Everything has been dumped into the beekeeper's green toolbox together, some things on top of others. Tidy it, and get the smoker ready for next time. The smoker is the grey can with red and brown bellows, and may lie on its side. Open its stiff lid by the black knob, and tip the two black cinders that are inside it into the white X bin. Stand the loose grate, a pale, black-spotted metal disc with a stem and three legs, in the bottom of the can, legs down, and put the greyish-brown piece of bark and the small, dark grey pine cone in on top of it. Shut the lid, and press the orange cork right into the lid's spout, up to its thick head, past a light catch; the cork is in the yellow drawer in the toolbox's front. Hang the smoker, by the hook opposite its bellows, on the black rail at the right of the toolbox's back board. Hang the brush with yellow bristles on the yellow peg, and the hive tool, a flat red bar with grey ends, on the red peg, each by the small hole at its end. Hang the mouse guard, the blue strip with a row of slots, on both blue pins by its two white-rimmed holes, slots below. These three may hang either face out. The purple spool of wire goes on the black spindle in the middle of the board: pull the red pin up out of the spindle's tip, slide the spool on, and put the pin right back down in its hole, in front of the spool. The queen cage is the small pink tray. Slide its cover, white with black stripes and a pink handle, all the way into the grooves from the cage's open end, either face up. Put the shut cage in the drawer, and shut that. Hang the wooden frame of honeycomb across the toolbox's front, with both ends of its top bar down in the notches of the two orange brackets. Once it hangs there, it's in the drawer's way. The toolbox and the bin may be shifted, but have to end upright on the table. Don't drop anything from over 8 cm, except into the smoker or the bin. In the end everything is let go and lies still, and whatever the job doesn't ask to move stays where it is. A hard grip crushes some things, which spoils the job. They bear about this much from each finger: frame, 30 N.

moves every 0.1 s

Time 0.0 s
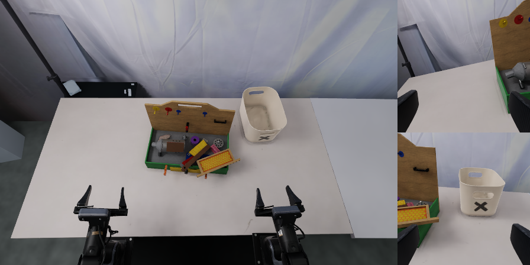C561 R567693302492518598600496509100 L420690300496510599597525501100

R505485499504503500500 L502500501499501500488
R509471498507506500500 L504501502497502501488
R511460497510507501500 L505501502496503501494
R512454495511508500500 L510500504494505502500
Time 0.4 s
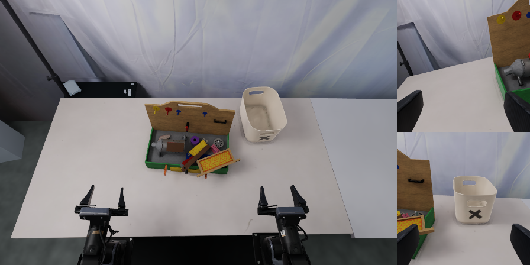C561 R569685302498512599600497503100 L421691300498513599596527499090

R513454493511508500500 L514498505492507502500
R512455492511508499500 L516498506491508502500
R508470495507505499500 L521498508489510503500
R505484497504503499500 L525499510486512504500
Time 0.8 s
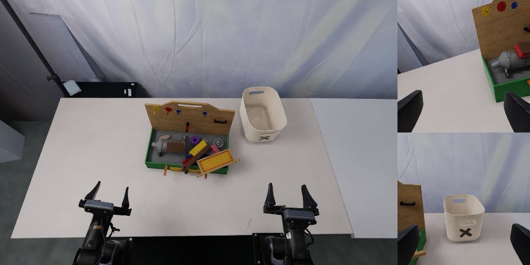C561 R572673300505502600600498495100 L426691303507525597595529486090

R502493499 L530498512484514505500
R501495499 L533498514484514506500
R501495499 L536498515484514506500
R501495499 L538498516485514507500
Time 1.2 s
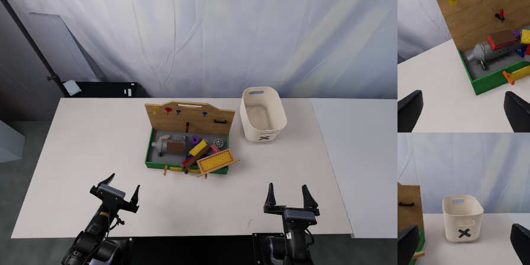C561 R573673300505502600600497495100 L437691307521544588588530464090

R501495499 L540498516486514507500
R500496499 L541499517486513507500
R500497500 L531499513490509505500
L532500512491509504500
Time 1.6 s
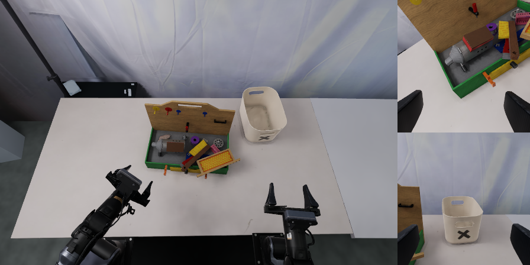C561 R573672300506501600600497494100 L448691313528557577580531448090

L536502512490510505500
L536501512491510505500
L539502513491510504500
L541503513491509504500
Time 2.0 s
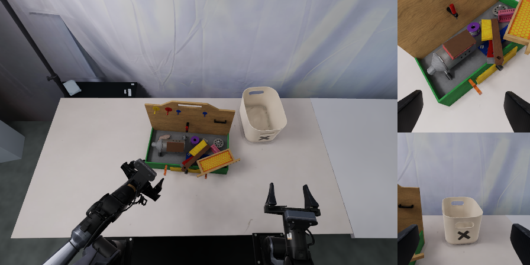C561 R573672300506501600600497494100 L459692317532567567572529437090

L542504513491510505500
L543505512492509505500
L544506511492509504500
L544507511492509504500
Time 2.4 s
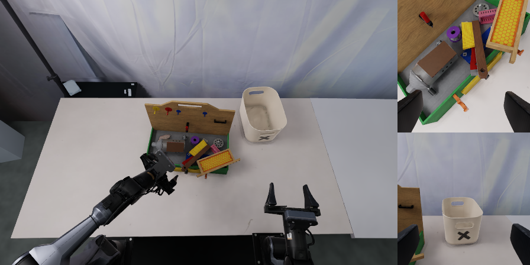C561 R573672300506500600600497494100 L471694321534574558564526428090

L544508511493509504500
L544508510493509504500
L544509509494508503500
L544510509494508503500
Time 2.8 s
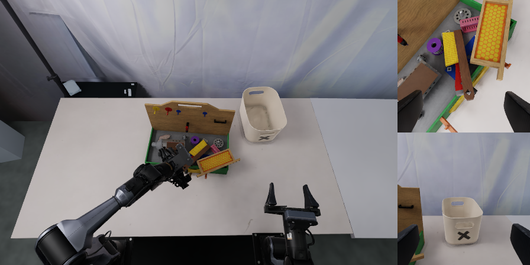C561 R573672300506500600600497494100 L487698327535581547555523420090

L544511508494508503500
L544512508494508503500
L544513508495507503500
L542514507496507502500
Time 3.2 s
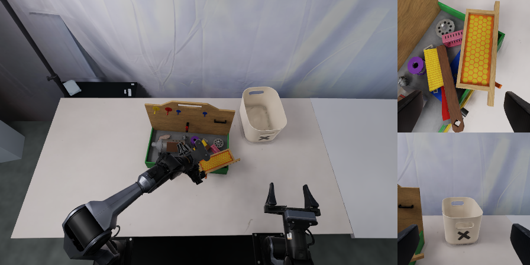C561 R573672300506501600600497494100 L501702331536585539547520414090

L538513506496506502500
L528509503497505501500
L523509503497504501500
L519509502498503500500
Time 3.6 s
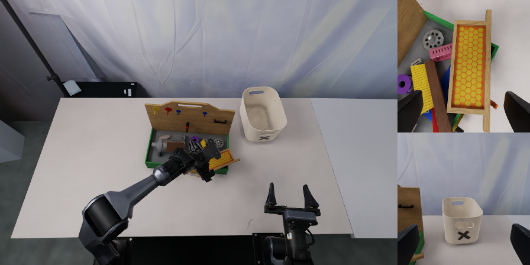C561 R573672300506501600600497494100 L509706333536587535543518411090

L518509502498503500500
L516508501498503500500
L514506501
L512505500
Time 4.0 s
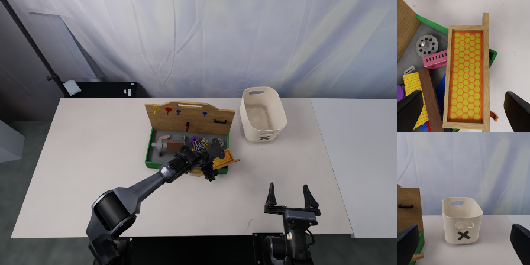C561 R573672300506501600600497494100 L513709334536587533540517410090

L510503499
L509504500
L509505501
L509506501
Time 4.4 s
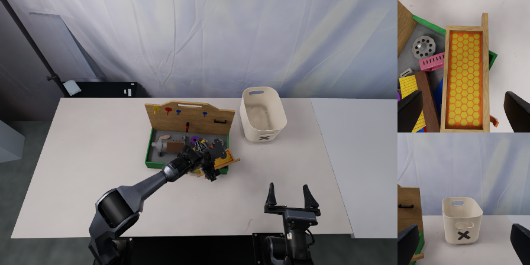C561 R573672300506501600600497494100 L514711335535588532540517410090

L508503500
L507500500
L507498500
L507497500
L507497500
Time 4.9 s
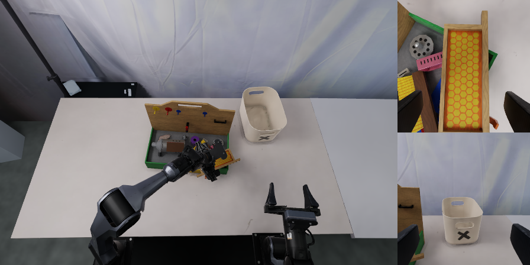C561 R573672300506501600600497494100 L514712335535588532540517410090

L507497500
L505498500
L503499500
hold
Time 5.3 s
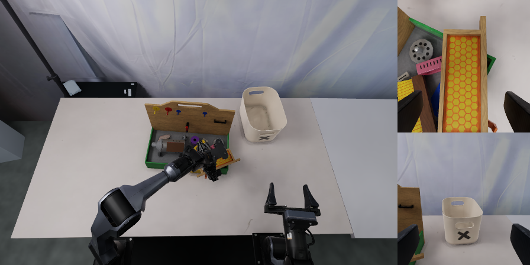C561 R573672300506501600600497494100 L516712335536587532540517410090

hold
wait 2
L503507503
L506514505
L508518506500501501500
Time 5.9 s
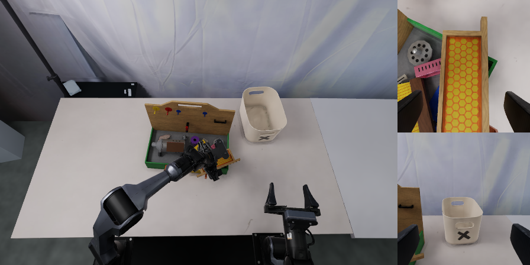C561 R573672300506501600600497494100 L517715336536587532540517410090

L507517506
L506513505
L504507503
L503505503
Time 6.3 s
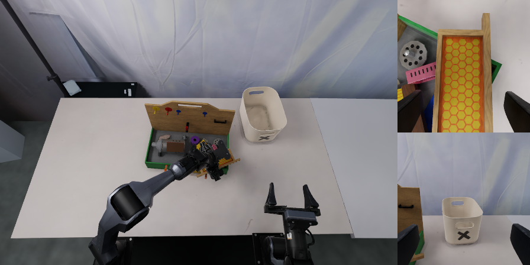C561 R573672300506501600600497494100 L519719337536588532539517409090

L504505503
L504506503
L503507503
L503507503
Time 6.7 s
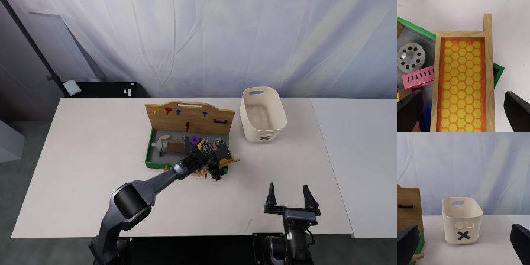C561 R573672300506501600600497494100 L520721338536588532539517409090

L502505502
L501503501500500499495
L501501500500500500495
L500500500500500500493
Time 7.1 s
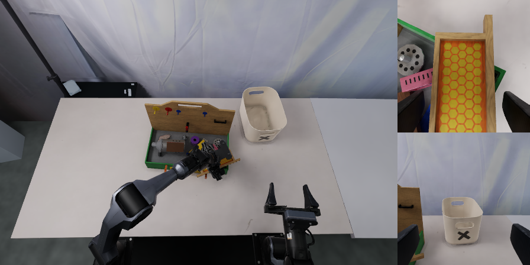C561 R573672300506501600600497494100 L521722339537587532539516409085

L499501500500500500493
L498501500500500500493
L499501500500500500493
L498501500500500501495
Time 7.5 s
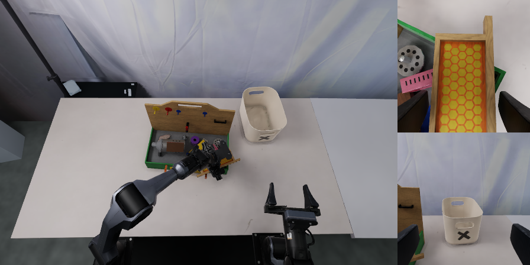C561 R573672300506501600600497494100 L521722339537587532539517409077

L498501500
L498501500
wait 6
L499501499499500500495
L499500499500500500495
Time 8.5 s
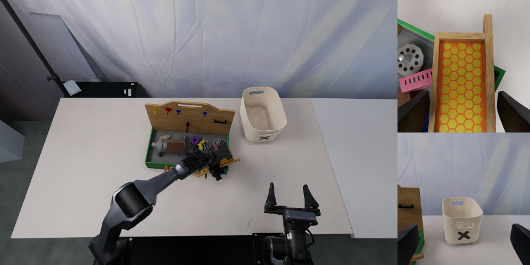C561 R573672300506501600600497494100 L521722339537588532539516409073

L500500499500500500493
L501499500500500500493
L501498501500500499493
L501498501500500499493
